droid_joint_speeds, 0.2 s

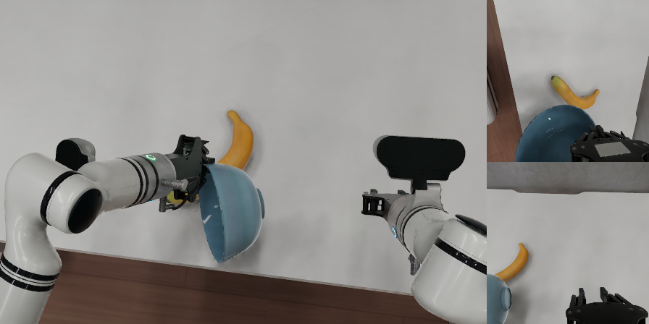R joints 37 89 51 112 32 -83 -116, 364 -167 177, 42 4 -91, 9 -100 0, 31. L joints -21 -125 -89 -101 157 -83 -107, 383 92 164, 42 -35 -84, 90 2 44, 5. Camera 95 0 1091, 31 4 -95, 13 -99 0

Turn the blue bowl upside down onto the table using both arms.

[0.20, 0.05, 0.04, -0.15, 0.18, -0.15, -0.03, 0.47, -0.39, -0.20, -0.19, 0.41, 0.17, -0.11, -1.33, 1.00]
